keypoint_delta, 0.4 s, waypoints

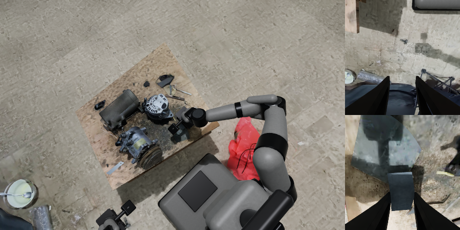R 67 1125 329, 0 100 0, -67 0 74, 32. L -234 1002 -131, -1 100 0, 69 1 -73, 37. Camera 1160, 0 95 31, 100 0 0

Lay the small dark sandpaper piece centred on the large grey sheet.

R481503454496500505502499497 L499500500504500496499500503
